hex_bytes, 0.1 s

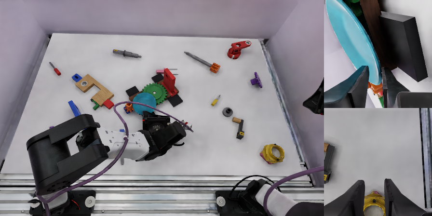R 453 456 261, 5 70 71, 100 -1 -7, 18. L -40 666 312, -6 49 87, -1 87 -49, 14. Camera 704, 3 89 46, 100 -3 0

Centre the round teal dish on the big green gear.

800800800800800800C7E80580C801807804800EDD
